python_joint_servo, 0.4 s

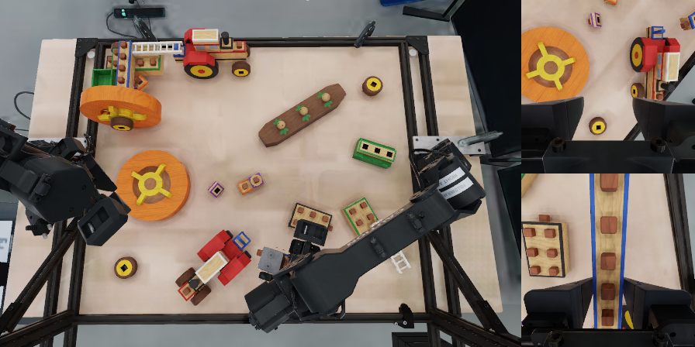R joints 34 127 115 -79 0 51, -237 -100 116, 1 -1 -100, -95 30 -1, 32. L joints -25 76 89 -85 -1 113, -108 224 279, -12 -29 -95, -72 -63 28, 51. Camera -172 -22 805, 20 0 -98, -1 -100 0
right.servo_j([0.592, 2.217, 2.016, -1.371, 0.003, 0.896])
right.gripper.move(0.032)
left.servo_j([-0.435, 1.326, 1.556, -1.482, -0.013, 1.974])
left.gripper.move(0.051)

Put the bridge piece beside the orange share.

right.servo_j([0.578, 2.221, 2.052, -1.402, 0.003, 0.908])
right.gripper.move(0.000)
left.gripper.move(0.052)
